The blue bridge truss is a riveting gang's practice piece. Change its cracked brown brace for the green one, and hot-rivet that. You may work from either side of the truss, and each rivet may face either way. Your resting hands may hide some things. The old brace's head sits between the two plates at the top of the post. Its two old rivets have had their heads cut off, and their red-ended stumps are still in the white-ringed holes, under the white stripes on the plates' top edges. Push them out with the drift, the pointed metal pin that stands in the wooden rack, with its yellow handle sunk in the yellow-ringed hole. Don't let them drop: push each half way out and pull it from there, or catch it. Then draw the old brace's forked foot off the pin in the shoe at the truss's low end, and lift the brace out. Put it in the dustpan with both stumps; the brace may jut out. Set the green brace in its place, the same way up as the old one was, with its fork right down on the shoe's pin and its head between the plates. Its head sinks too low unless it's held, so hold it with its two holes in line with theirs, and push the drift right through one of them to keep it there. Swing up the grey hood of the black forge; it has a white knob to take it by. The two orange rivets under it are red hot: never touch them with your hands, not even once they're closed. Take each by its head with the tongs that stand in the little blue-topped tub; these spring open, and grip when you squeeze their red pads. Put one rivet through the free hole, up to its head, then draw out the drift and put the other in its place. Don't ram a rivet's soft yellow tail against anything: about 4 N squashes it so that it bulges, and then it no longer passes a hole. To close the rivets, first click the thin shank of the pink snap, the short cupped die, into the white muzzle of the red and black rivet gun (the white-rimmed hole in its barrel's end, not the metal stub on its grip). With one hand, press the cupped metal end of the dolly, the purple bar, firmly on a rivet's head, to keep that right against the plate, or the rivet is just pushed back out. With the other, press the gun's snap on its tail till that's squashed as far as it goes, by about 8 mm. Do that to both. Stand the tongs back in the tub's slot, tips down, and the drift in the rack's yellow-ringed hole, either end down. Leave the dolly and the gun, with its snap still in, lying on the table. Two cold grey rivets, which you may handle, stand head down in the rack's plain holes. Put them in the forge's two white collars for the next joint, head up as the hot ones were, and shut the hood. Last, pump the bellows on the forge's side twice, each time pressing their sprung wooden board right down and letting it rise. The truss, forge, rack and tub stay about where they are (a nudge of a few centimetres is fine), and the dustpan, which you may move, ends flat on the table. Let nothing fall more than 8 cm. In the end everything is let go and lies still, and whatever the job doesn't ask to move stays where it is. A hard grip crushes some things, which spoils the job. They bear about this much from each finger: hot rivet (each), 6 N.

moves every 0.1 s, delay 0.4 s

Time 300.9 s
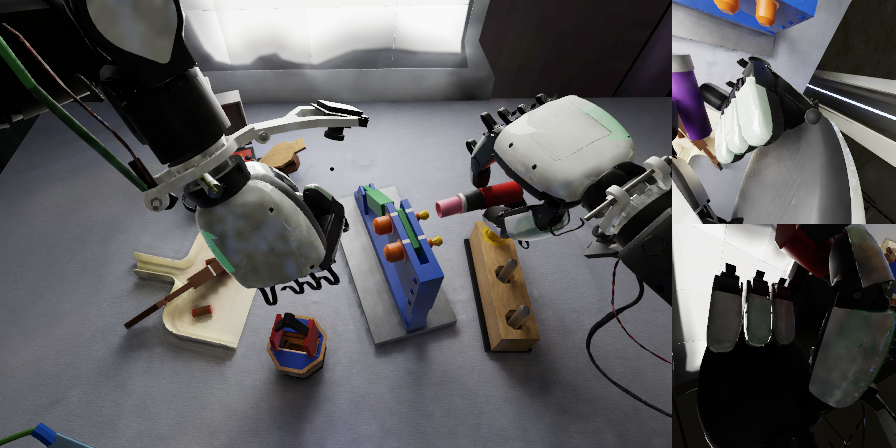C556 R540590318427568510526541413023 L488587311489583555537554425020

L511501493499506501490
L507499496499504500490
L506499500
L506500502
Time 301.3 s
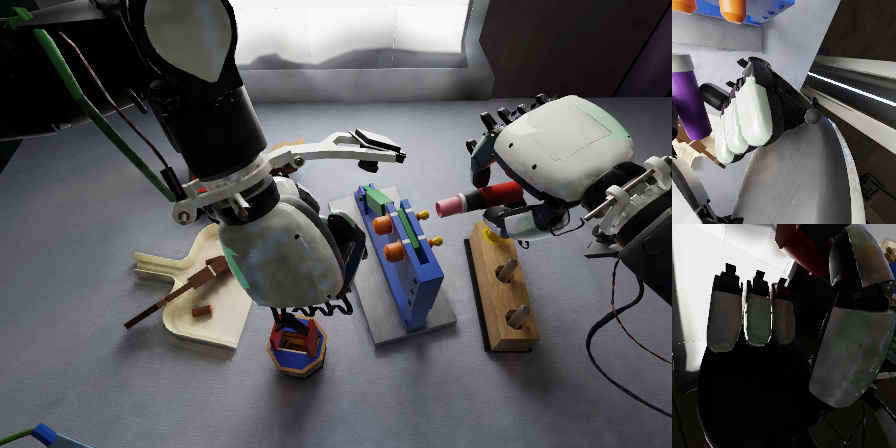C556 R540590318427568510526541413023 L492589307490582556526556422020

L506501503
L507502503
L506501503
L504499503
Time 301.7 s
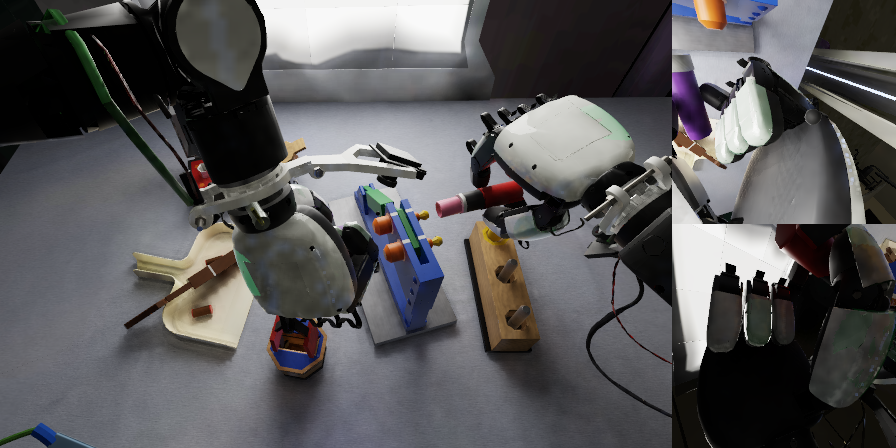C556 R540590318427568510526541413023 L495590305491583555521556420020

L502497503
L500497503
L500497502
L500497502
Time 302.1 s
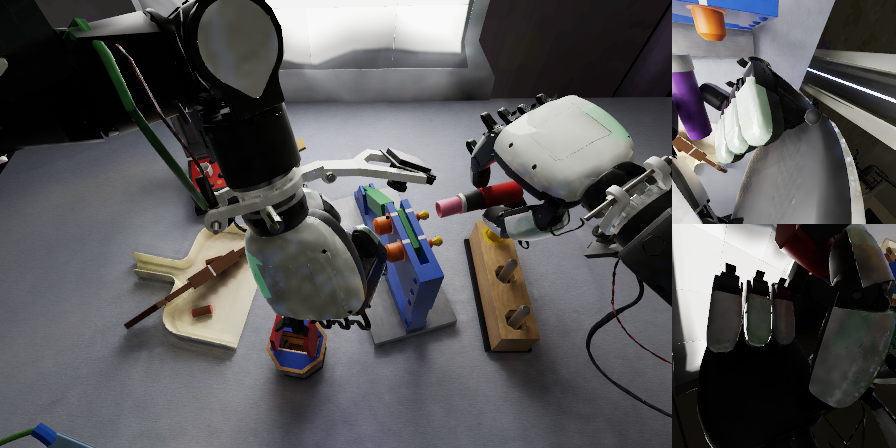C556 R540590318427568510526541413023 L497591305491583555521556420020

L500497502
L499498502
hold
hold
hold
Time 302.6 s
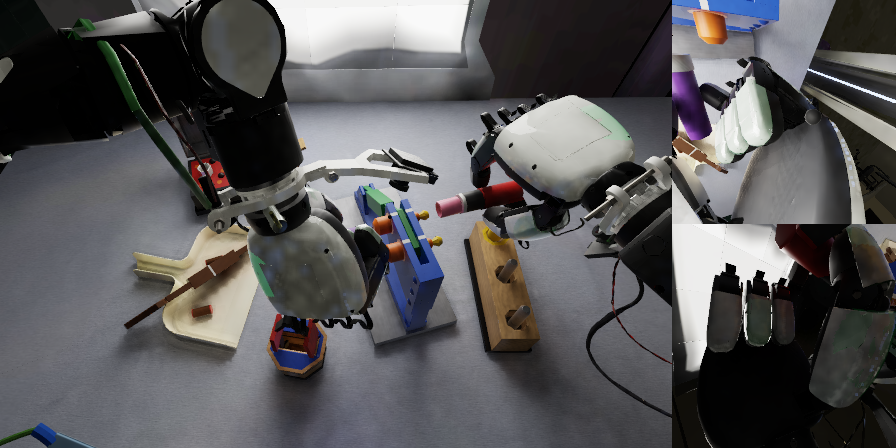C556 R540590318427568510526541413023 L497591305491583555521556420020

hold
hold
R499500499500499499490 L502499500
R498501499 L504498501500499499490
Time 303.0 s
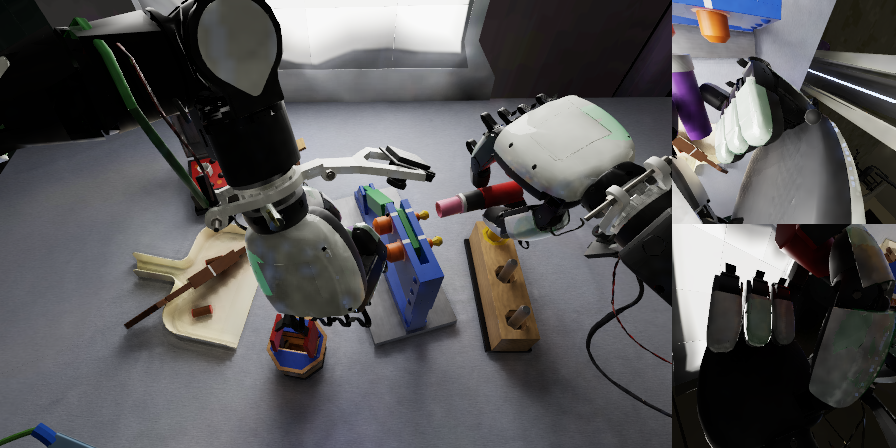C556 R540590318427568510526541413023 L497591306491583555521556420020

R498501499 L505497502
R497500499500499500490 L505497502
R496500499 L505498502
R496500499 L505499501
R495500498 L506499501
R494500498 L506500500
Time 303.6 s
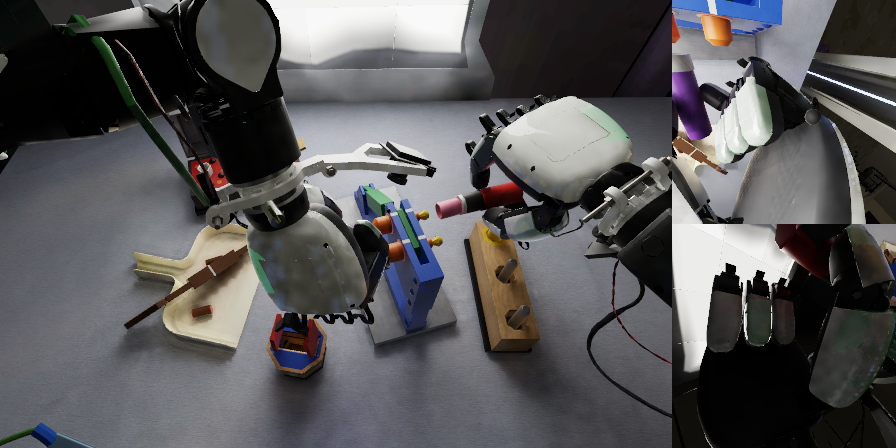C556 R540590318428568509527540413023 L497590306491583555523556420020

R494499498 L506499500
R494499499 L506499500
R495499499 L506499500
R496499499 L505499499
